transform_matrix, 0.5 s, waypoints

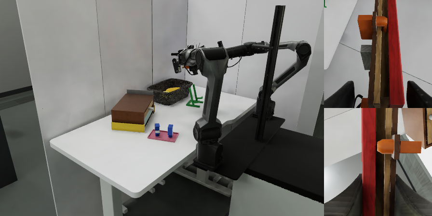R 254 -123 338, 68 70 -21, -39 11 -91, 26. L 279 -29 334, 33 -91 -26, 40 -12 91, 49. Camera -441 1112 636, 59 -71 -38, -77 -64 1
right matrix: 0.619 -0.391 0.682 0.254 -0.703 0.111 0.702 -0.123 -0.350 -0.914 -0.206 0.338; gripper: 0.026
left matrix: 0.855 0.401 0.330 0.279 0.405 -0.116 -0.907 -0.029 -0.326 0.909 -0.261 0.334; gripper: 0.049

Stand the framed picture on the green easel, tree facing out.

right gripper: 0.000
left matrix: 0.853 0.397 0.339 0.280 0.412 -0.113 -0.904 -0.029 -0.321 0.911 -0.260 0.335; gripper: 0.046
